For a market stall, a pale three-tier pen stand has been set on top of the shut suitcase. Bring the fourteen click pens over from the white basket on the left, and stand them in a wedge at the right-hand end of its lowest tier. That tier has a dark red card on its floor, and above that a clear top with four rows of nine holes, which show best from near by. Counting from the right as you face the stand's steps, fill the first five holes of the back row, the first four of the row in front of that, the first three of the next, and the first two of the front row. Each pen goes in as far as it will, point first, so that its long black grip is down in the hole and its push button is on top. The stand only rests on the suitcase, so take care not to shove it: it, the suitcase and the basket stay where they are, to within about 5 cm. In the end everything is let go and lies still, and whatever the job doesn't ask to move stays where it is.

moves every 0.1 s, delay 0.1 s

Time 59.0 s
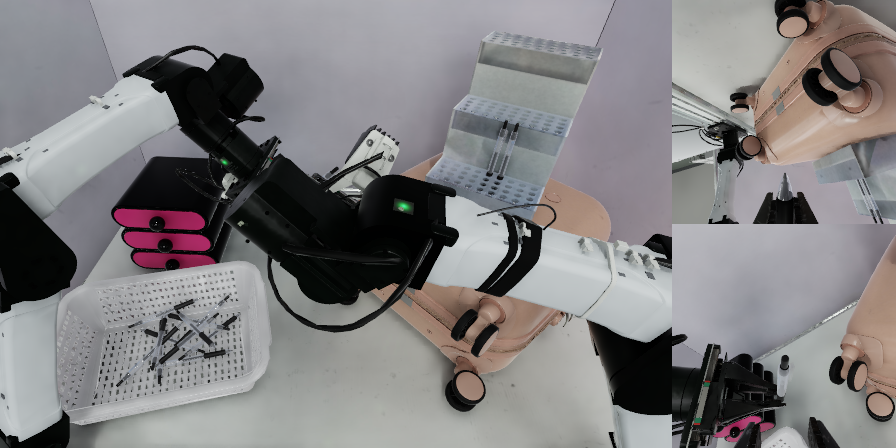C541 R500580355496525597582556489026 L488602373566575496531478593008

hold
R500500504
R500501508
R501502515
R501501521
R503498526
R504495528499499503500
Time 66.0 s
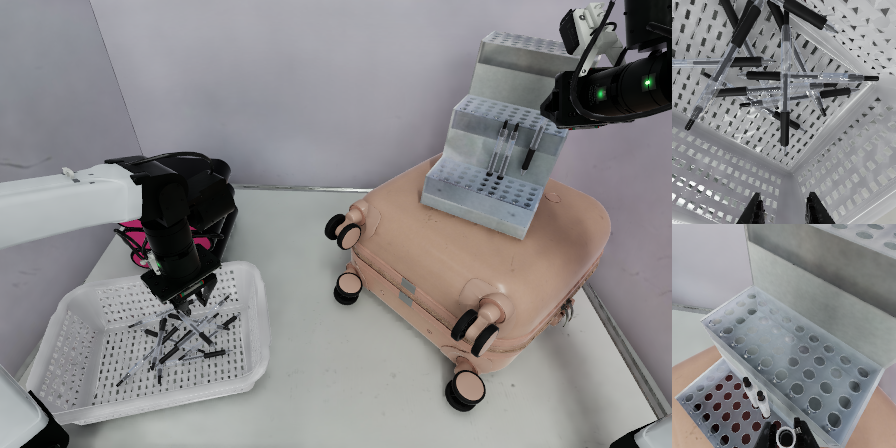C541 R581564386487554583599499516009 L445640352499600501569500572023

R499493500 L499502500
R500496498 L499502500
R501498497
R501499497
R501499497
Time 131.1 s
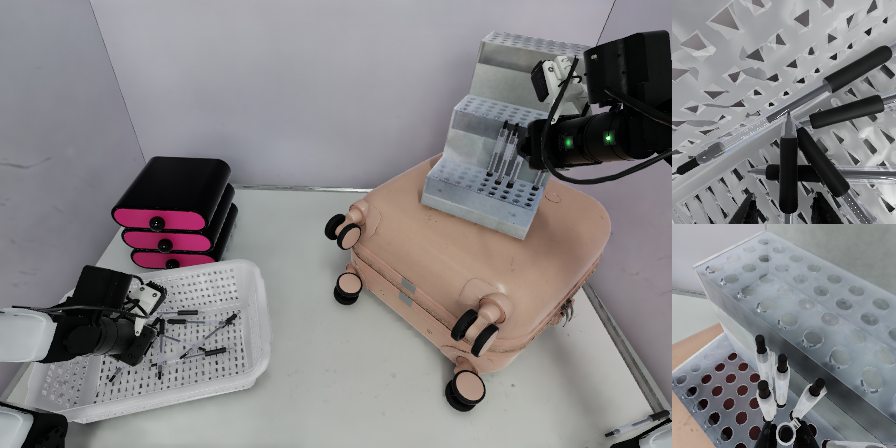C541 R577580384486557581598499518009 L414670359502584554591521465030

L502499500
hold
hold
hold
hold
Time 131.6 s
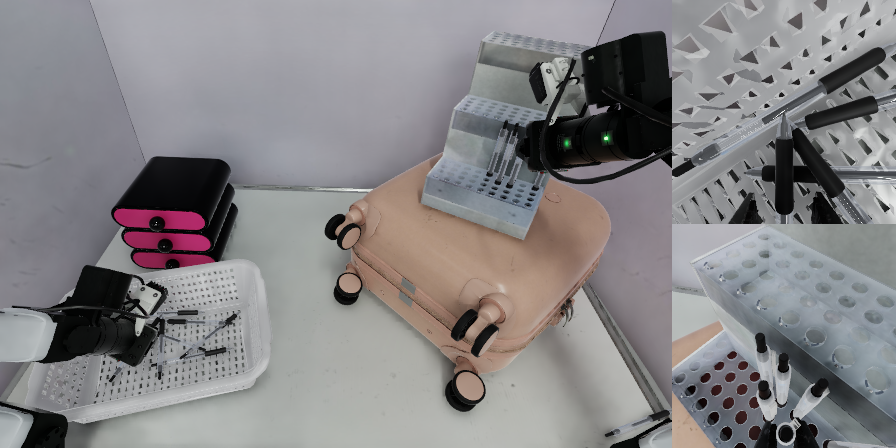C541 R577580384486558580598499518009 L414670359503584554591520464030

R501500500500501500514 L500499501500500500470
R501500500500501500508 L500500501500500500470
R501501500500500500507 L500499501500500500484
R500499501 L500499501500500500493
R500497502 L500499501500500500493
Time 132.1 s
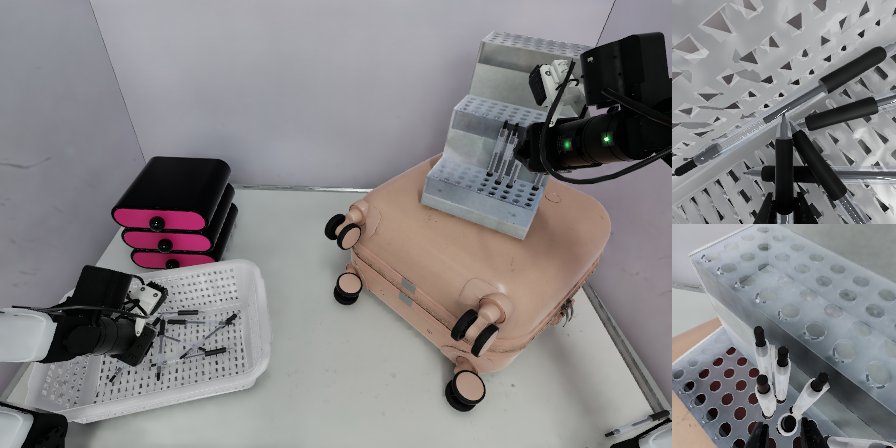C541 R577581384486559579598499518017 L414670359504584554591519464008

R499498501 L500499501500500500493
R499498501
R499496499
R500494496
R501490489 L500494499
R502485482 L500488497
R501481476501501501500 L500473493
R500479473502502501500 L499460490
R488484473502505503500 L501451487
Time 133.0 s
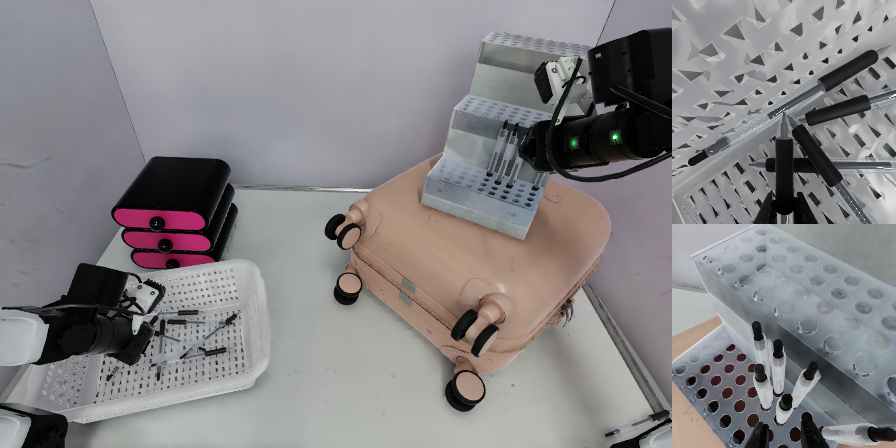C541 R578578381487559580598499518017 L414665358504583556591520464008

R478493476501509504500 L503450482496499500493
R463500478502514506528 L513452479492496497493
R454503480504519508528 L520451480489493493493
R448506482506523511520 L533449486487486485493
R446507484509525513500 L541447493485479478493
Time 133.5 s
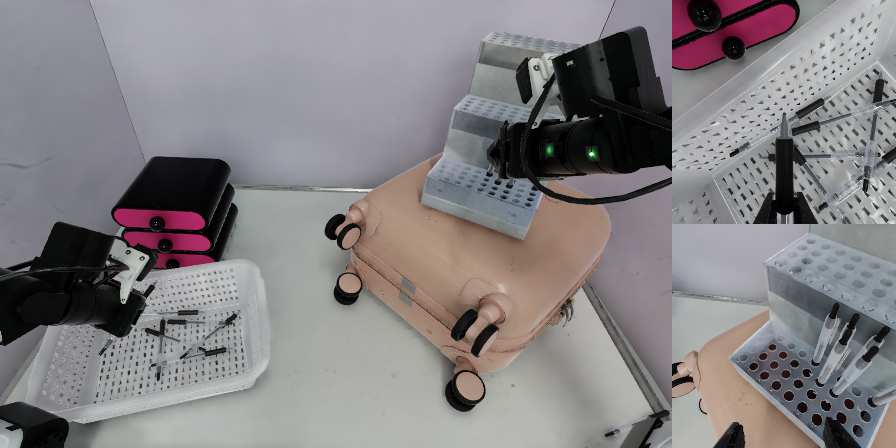C541 R558576371487554583599505512044 L423638357513580558593511464008

R449505486512527515500 L550453500481471471493
R449501486516527517500 L556459505478467466493
R448496486519526521500 L560466508474464464493
R447495485521524523500 L562468510472463463493
R447494485522521524500 L565467512470462464493
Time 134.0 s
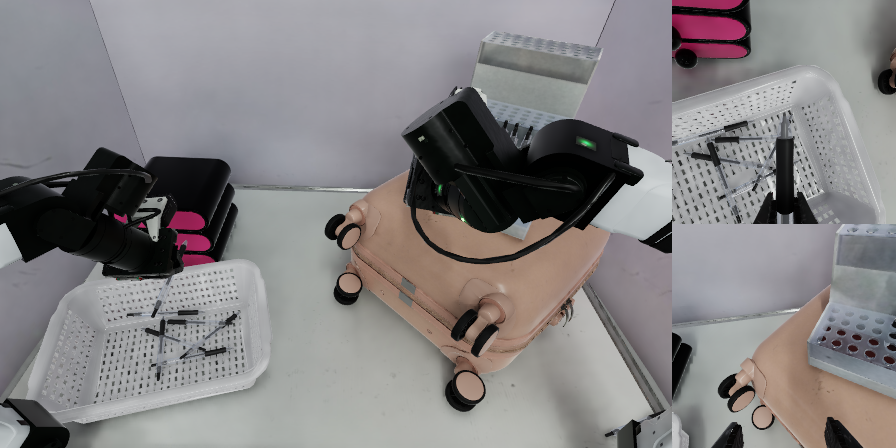C541 R532581364498542591598520493045 L445619362528584546596471497008

R447493484523518524500 L567468512467463465493
R452492485521515522500 L567469510465464468493
R455492485520513521500 L565469509463465471493
R462491487517511518500 L560472507462467476493
R467492487516509516500 L555475505463470479493
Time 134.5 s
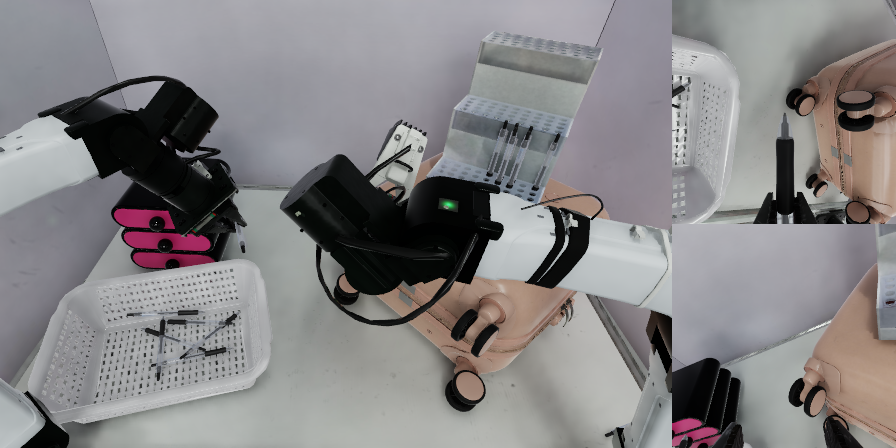C541 R511582359501524597590543488045 L468607370544584532573445542008

R473494488512507511500 L547481501465475484493
R478495489510506508500 L541484497467478488493
R484495491507505505500 L533488495471483492493
R490497492505504502500 L527492493475486495493
R496499499503503499500 L518498490480490498493
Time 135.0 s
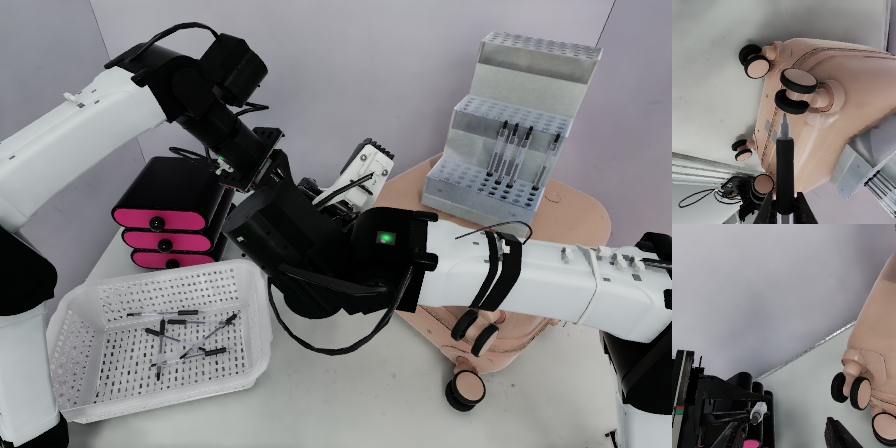C541 R499581356503514599582556490045 L487597376555581520545451575008

R500500505503503498500 L513501489484493500493
R502503512502502497500 L507503488488496501493
R503505518502502495500 L503504489491498502493
R505507522501502494500 L501506489493500502493
R506504523500501495500 L501506491495500502493
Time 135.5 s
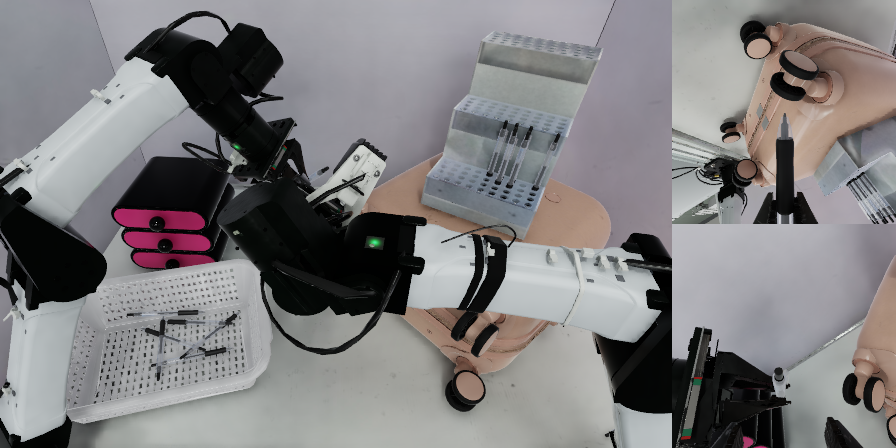C541 R498582360505511599580559489045 L491595375555582514538460583008

R504501517500500496500 L502506492495500501493
R502503511499498495500 L502506493496500501493
R501504504499498495500 L502506494496501501493
R500505501499498495500 L502505495497501501493
R501505499499498495500 L501505497
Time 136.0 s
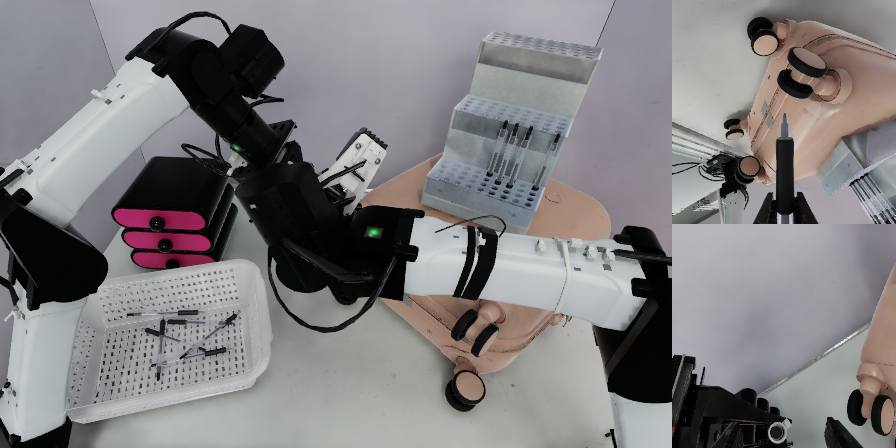C541 R498581366506510599579560489045 L491595374555583512538463584008

R502505499499498494500 L500503499
R502506499498498494500
R503504499498498495500
R504502499499499496500
R504501499499499496500
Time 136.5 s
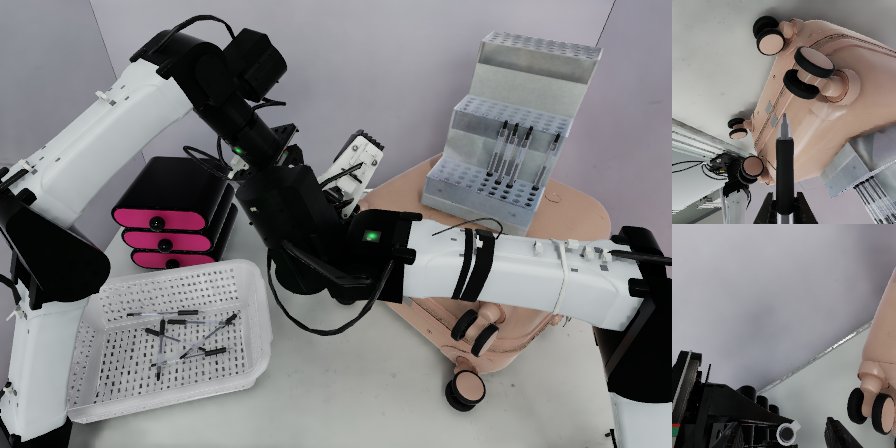C541 R498582366505510599581558490045 L491596373555583510539464585008

R504499499
R503496500
R503495500
R502497500
L500498501
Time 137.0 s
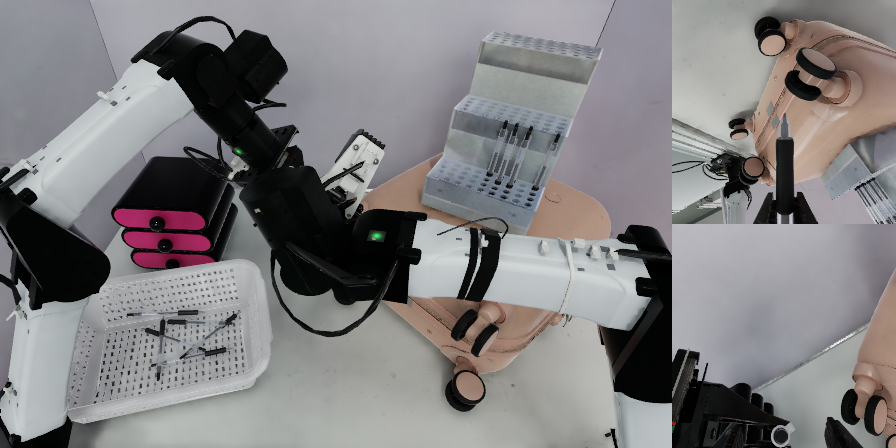C541 R499582366505511599583555490045 L491597373554583510539465585008

L500498501
L500498501
L500498501
L500498501
L500498501
hold
hold
L500498501
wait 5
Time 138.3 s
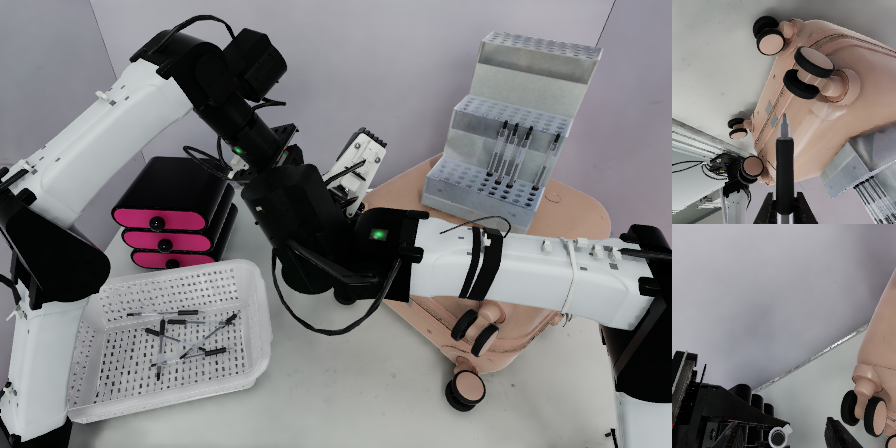C541 R499582366505511599583555490045 L492596373555583510539464585008

hold
hold
R498500500500500500460
R497499500500500500460
R497499500500500500470
R499500500500501499492
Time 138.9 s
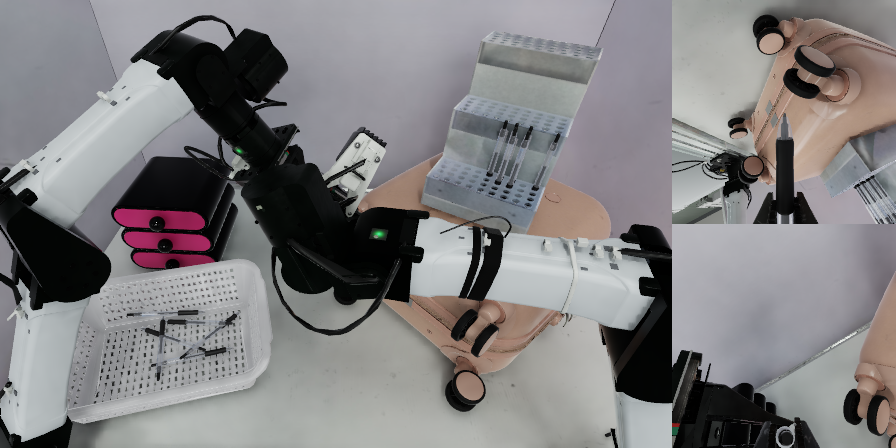C541 R499582366504511599582556490009 L492596373555583510539464585008

R499500500500501499492
R499500500500501499492
L498498500500500501516
R498501500 L495496500501500501516
R503497501 L491493499501500502515
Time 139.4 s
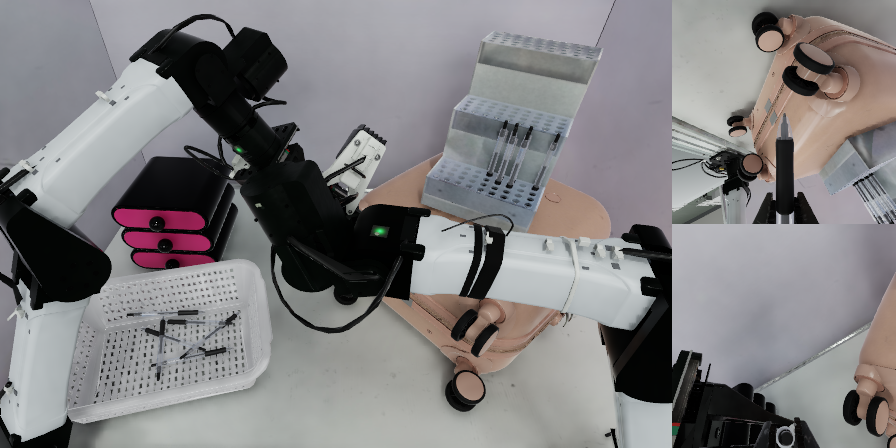C541 R499581365504511599583556490009 L492595373556582510539464585015

R507493501 L487493497501501502500
R527480503498500495492 L482497496505506504500
R546468504495499491492 L479505496509511505500
R573456506491497483492 L472516493517521507500
R593445506487494478492 L468516491526529506500
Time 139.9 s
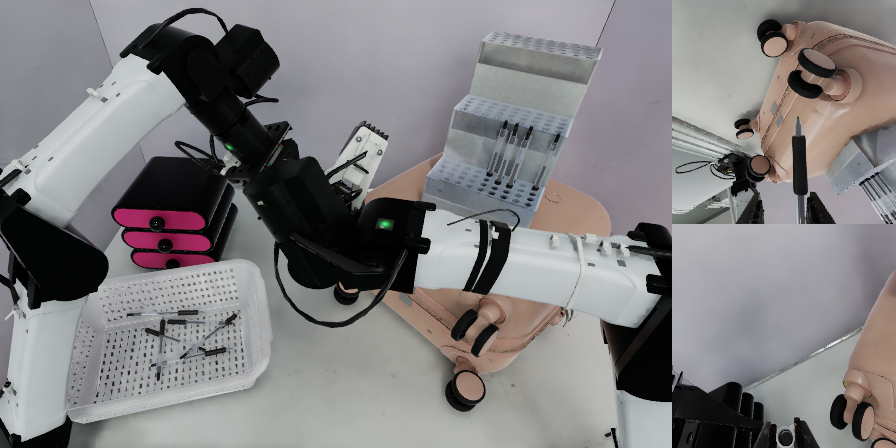C541 R503580367506514599587548488009 L488596372553585508544465582023

R602447504483490475492 L463516493536539506500
R601458503480487471492 L462518497544546506500
R594477502478483470492 L461525500547552509500
R588493501477481468492 L461532501548555512500
R580506500477479471492 L461534502548557514500
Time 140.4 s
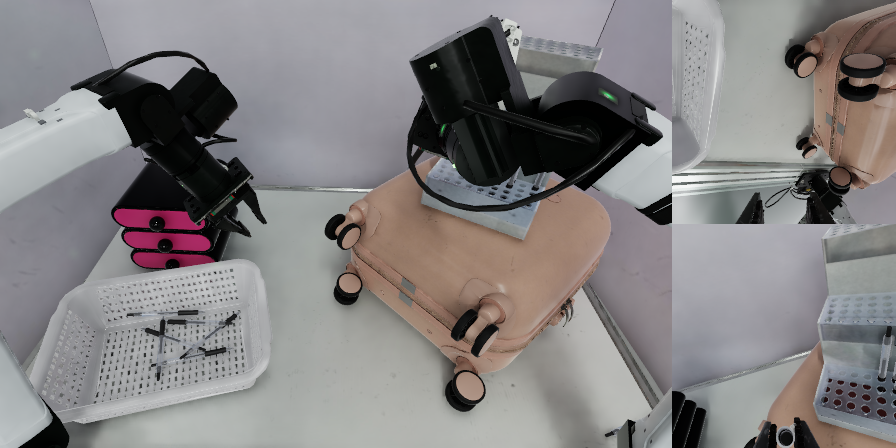C541 R543559371507530595596524486009 L472608365549586511577451540023

R573508498479478476492 L460535502548559516500
R559509499483479482492 L459535501547560517500
R548509501486479487492 L459534500546560518500
R533511508490481491492 L459535499544560520500
R523513517493483494492 L459536498542561522500
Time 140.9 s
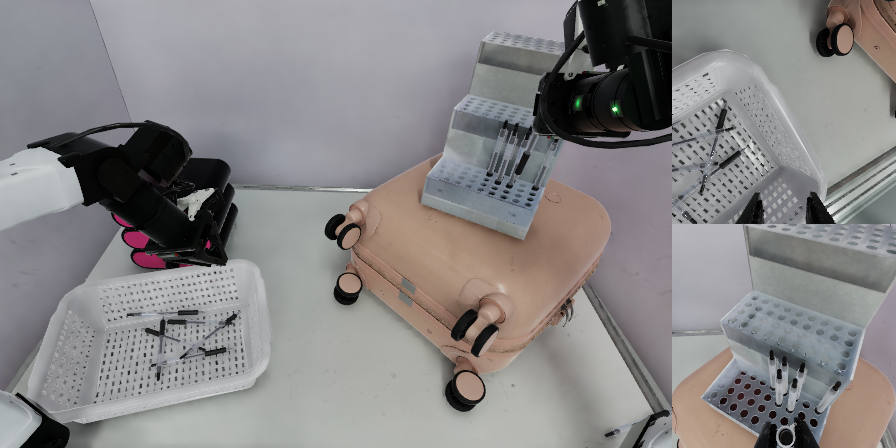C541 R576559373506549587600498494009 L455623362545587520586464463023

R510514522496485496492 L461535499540559522500
R500510525499487499492 L462534499537557522500
R492504524502488501492 L466531499533552521500
R489500525503491503492 L469529499530548520500
R489500521504492503492 L474525499527543519500
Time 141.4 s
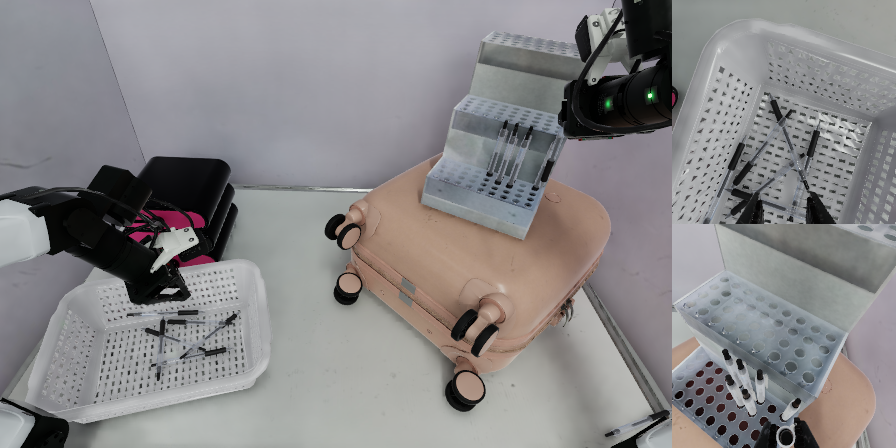C541 R585564379502556583600493503009 L440637358540588526548504412023

R490499517504494503492 L476524498523539517500
R490494511505495503492 L480520499520533515500
R491493508505495503492 L482517500517528513500
R492494508505496503492 L487514499513522510500
R492494508505496503492 L490511499510518508500
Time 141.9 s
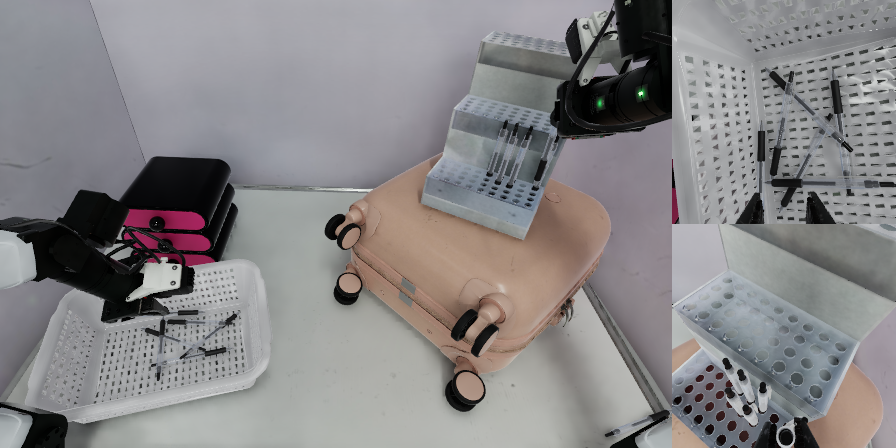C541 R584566382499557582600493506009 L432644357537588530509529405023

R494494507505497502492 L494509499507512506500
R496494505504498502492 L496507499505508504500
R498494503503499501492 L498506498503505503500
R500495500 L498505498502503502500
R501497499 L498505498
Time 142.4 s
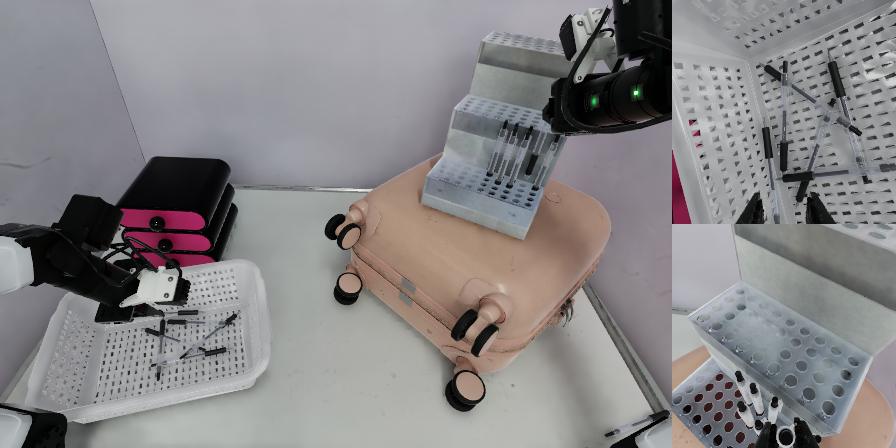C541 R582565384495554584599495509009 L430645357536588531495535406023

R501498498 L498505498
R501499498 L498505498
R501499498 L498503499
R501499498 L499502500
R501499498
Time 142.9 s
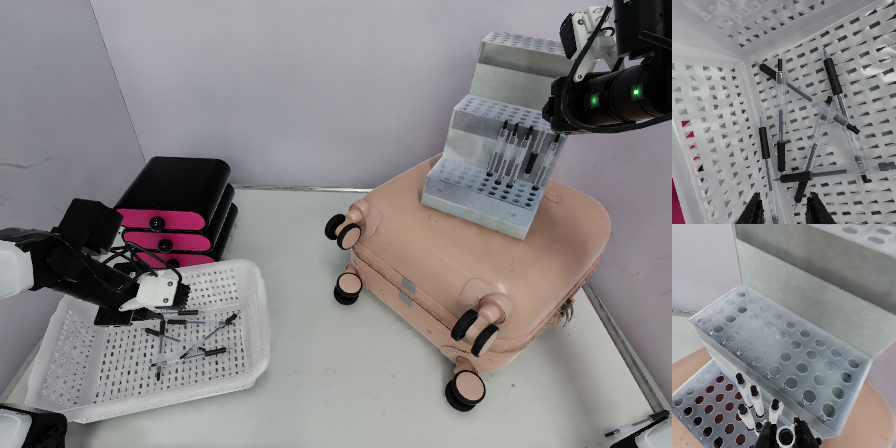C541 R582565384495554584599495509009 L430647356536588532493536407023

R501499498
R501499498
R501499498
R501499498
R501499498
R501499498
R502499499
R502498499
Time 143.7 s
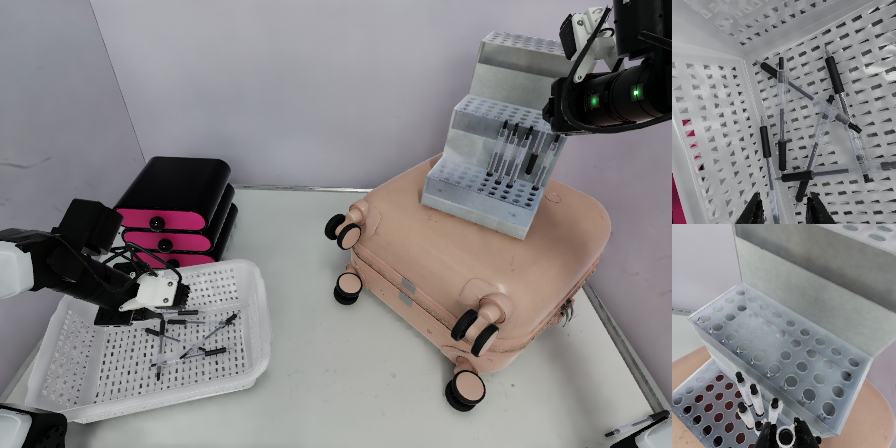C541 R582565384495554584599495509009 L430647357535588532494536407023

R501498499
R501498500
R501498500
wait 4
R500500500 L502505502
L505510505
R499504500501500500492 L510521510500499500500
R499508500 L514530516
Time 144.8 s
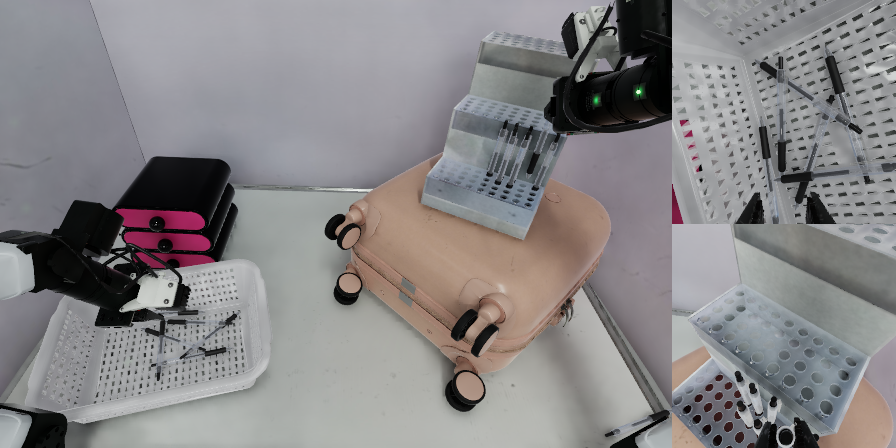C541 R582564384496554584599494509009 L430649357535588532494536407023

R499514501 L517535518
R498520503 L517534521
R497524506 L515527522504498500500
R497525508 L514523522505498499500
R497525508 L512516519505498499500
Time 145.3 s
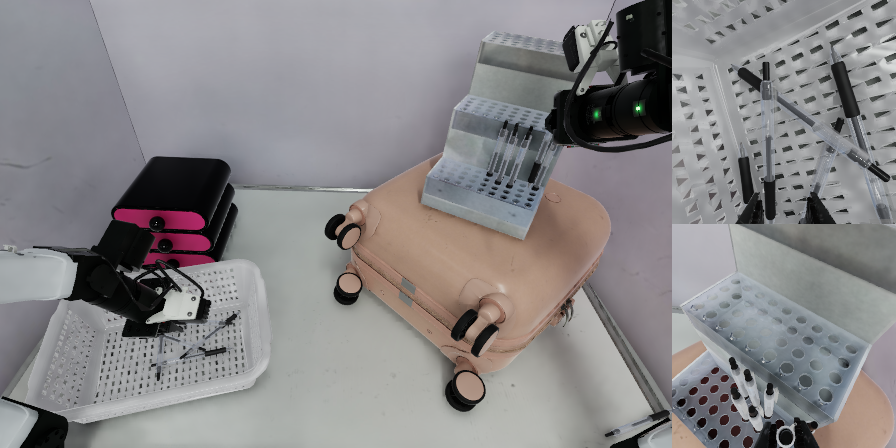C541 R583568382496553585600495508009 L434662360534590529493533406023

R497531508 L510513516504498499500
R496535510496499499492 L509510513503499499500
R496539511494499498492 L508509511
R496539511492499498492 L507509508
R498534510492499498492 L507509506
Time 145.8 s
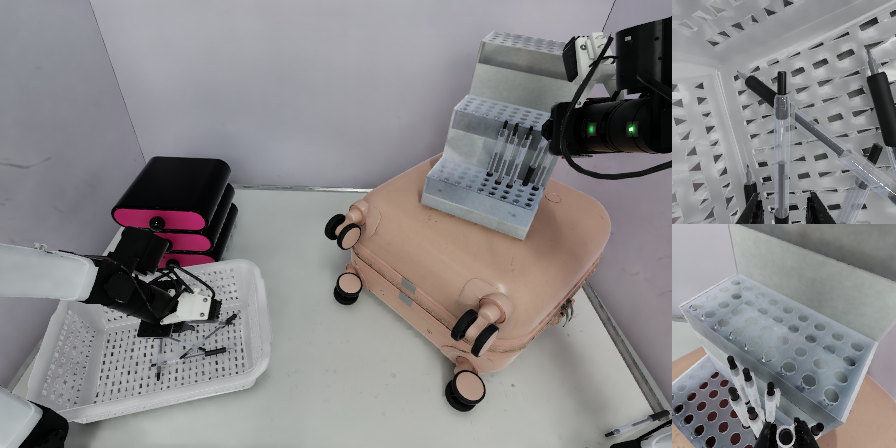C541 R583572383495549587600496508009 L437667365534588532495535407023

R499528507492499498492 L506508505
R499526507492500498492 L506508504
R499526507492500498492 L505506504
R498525507492500498492 L504505503
R499523506493500498492 L504504502
